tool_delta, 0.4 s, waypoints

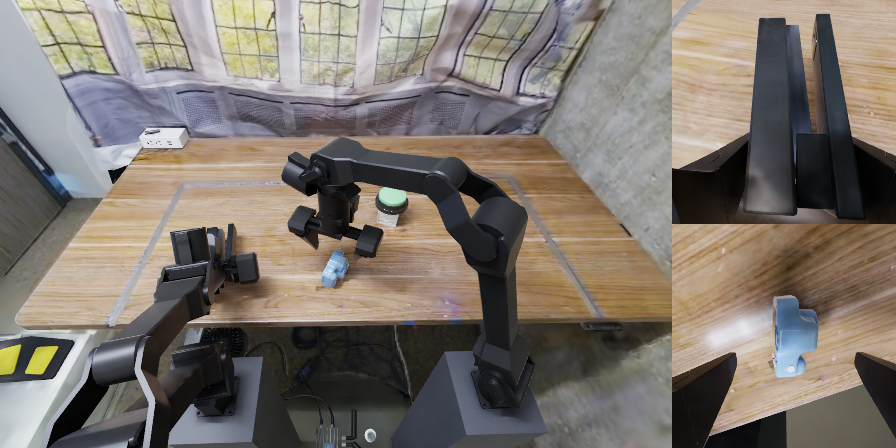R -3 536 428, 1 100 5, 92 0 -38, 86. L -268 591 426, -15 67 72, 98 0 20, 56. Camera 629, 0 72 69, 100 0 0

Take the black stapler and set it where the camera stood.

R505503519500500501500 L493499507501500499495
